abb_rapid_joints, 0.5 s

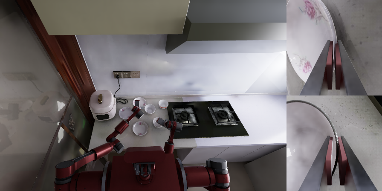R joints 122 -116 -79 -102 -28 98 17, 502 -217 47, 48 -2 -88, -48 -84 -25, 6. L joints -130 -120 124 -49 17 64 46, 721 8 29, 59 -17 -79, -80 0 -60, 2. Camera -119 19 1201, 66 -4 -75, -5 -100 1
T_ROB_R: MoveAbsJ [121.8,-116.3,-79.1,-101.6,-27.7,98.4,17.5], vmax, fine, tool0;
T_ROB_R: g_MoveTo 5.9;
T_ROB_L: MoveAbsJ [-129.8,-120.1,123.5,-49.2,16.9,64.2,45.8], vmax, fine, tool0;
T_ROB_L: g_MoveTo 2.4;

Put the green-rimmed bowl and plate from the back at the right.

T_ROB_R: MoveAbsJ [132.3,-115.0,-75.3,-102.1,-29.5,107.4,13.1], vmax, fine, tool0;
T_ROB_R: g_MoveTo 0.0;
T_ROB_L: MoveAbsJ [-131.9,-120.6,123.2,-53.8,15.2,70.5,47.8], vmax, fine, tool0;
T_ROB_L: g_MoveTo 0.0;
